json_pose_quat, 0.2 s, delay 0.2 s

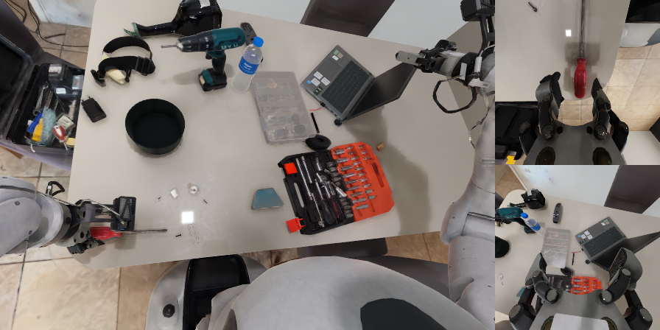R 565 -347 375, 80 22 -56, 27 -96 0, 121. L 220 364 62, 1 -26 -96, -100 -1 -1, 54. Camera 162 191 705, 31 -28 -91, -8 -96 27
{"right": {"position": [0.565, -0.347, 0.375], "rotation": [0.065, -0.874, -0.118, -0.466], "gripper": 0.121}, "left": {"position": [0.220, 0.364, 0.062], "rotation": [0.091, 0.704, -0.698, 0.096], "gripper": 0.054}}

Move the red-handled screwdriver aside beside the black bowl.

{"left": {"position": [0.213, 0.381, 0.044], "rotation": [0.091, 0.706, -0.696, 0.094]}}
